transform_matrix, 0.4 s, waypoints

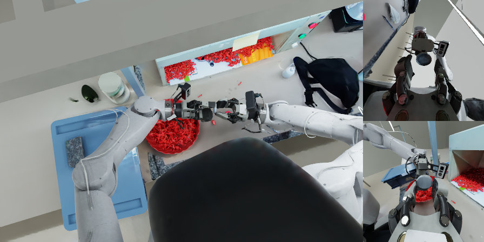R 323 -187 205, 47 88 8, 87 -44 -23, 37. L 330 -165 209, -36 -93 -1, 31 -14 94, 53. Camera 192 16 1040, 17 -7 -98, -39 -92 0
right matrix: 0.170 0.867 0.469 0.323 -0.180 -0.440 0.880 -0.187 0.969 -0.234 0.081 0.205; gripper: 0.037
left matrix: 0.878 0.313 -0.362 0.330 -0.336 -0.135 -0.932 -0.165 -0.341 0.940 -0.013 0.209; gripper: 0.053

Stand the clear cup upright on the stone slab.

right matrix: 0.169 0.867 0.469 0.323 -0.181 -0.440 0.879 -0.187 0.969 -0.234 0.082 0.204; gripper: 0.000
left matrix: 0.880 0.310 -0.361 0.323 -0.335 -0.134 -0.933 -0.179 -0.337 0.941 -0.014 0.208; gripper: 0.052
